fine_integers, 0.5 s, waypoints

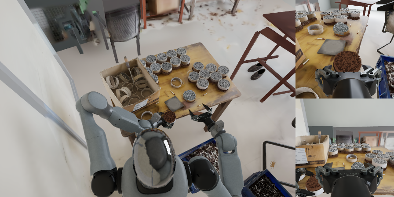R 417 -316 162, 92 29 -25, 29 -96 -1, 101. L 421 -157 15, 46 -64 -62, -81 -58 0, 101. Camera -108 15 1159, 53 -3 -85, -9 -100 -3
41746,-31585,16177,-23222,-3398,-17939,10100,42052,-15702,1535,22399,-11518,10861,10100

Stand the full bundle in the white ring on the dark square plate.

41746,-31585,16177,-23222,-3398,-17939,10100,42360,-16161,1443,22433,-11463,10922,6163
